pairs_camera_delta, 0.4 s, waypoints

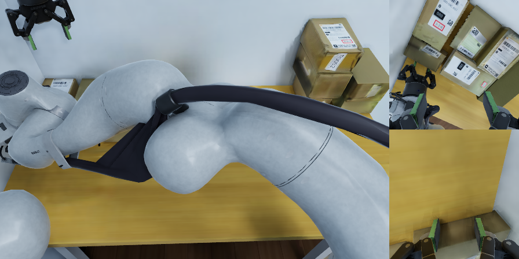R -475 54 859, -28 45 85, -96 -16 -23, 56. L -391 -237 751, 0 70 72, 80 -43 42, 87. Camera 716, 1 -65 -76

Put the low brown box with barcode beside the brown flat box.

R: position x=-4 y=-7 z=+3 rotation rx=+2.1 ry=+0.1 rz=+0.1 grip=-1 | L: position x=+0 y=+0 z=+0 rotation rx=+0.0 ry=+0.1 rz=+0.0
